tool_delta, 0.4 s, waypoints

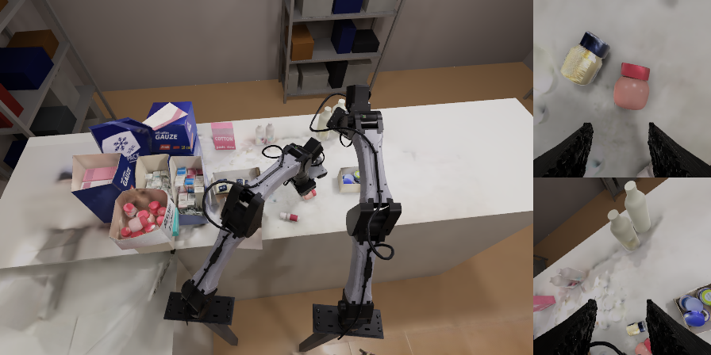R 248 684 689, -1 72 69, 87 35 -36, 46. L 139 898 571, 19 97 15, 51 3 -86, 51. Camera 967, 1 82 57, 100 -1 0

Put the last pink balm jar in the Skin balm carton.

R500500500500500500499 L516509504496503513501
